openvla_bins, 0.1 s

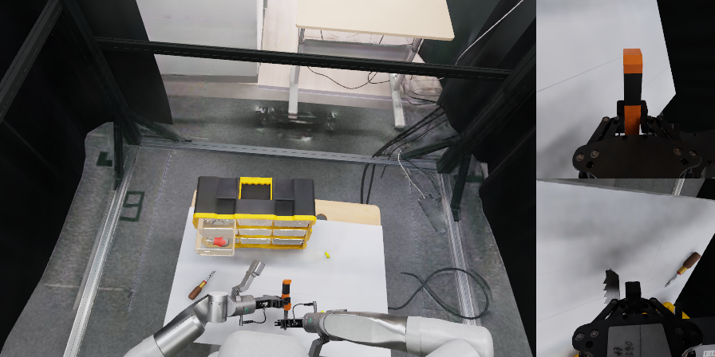R 43 478 1163, -60 30 74, -80 -15 -58, 0. L 56 408 1184, 81 10 58, 59 -8 -80, 16. Camera 1346, 2 -49 -87

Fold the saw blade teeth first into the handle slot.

136 130 133 128 128 128 0 128 128 128 128 128 128 0
